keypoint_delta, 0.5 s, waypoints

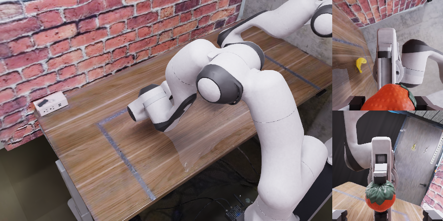R 125 854 987, -82 1 -58, -55 -33 77, 78. L 94 851 953, 79 2 61, 23 -94 -27, 46. Camera 1046, 0 73 69, 100 0 0

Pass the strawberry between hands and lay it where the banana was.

R532497515506498496502498492 L439462467484630502480562470
